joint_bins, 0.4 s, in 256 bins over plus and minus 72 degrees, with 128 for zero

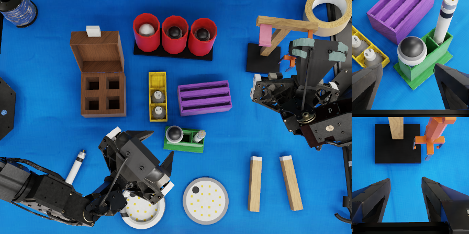R joints 18 -7 41 -35 81 127, 50 -235 131, 64 -13 -76, -13 -99 5, 31. L joints -33 16 20 65 61 -114, -90 28 123, 57 -57 -59, -72 -69 -2, 52. Camera -145 21 757, 17 -4 -98, -1 -100 4

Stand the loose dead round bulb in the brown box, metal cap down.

131 121 138 122 129 136 135 128 128 128 128 127 128 220
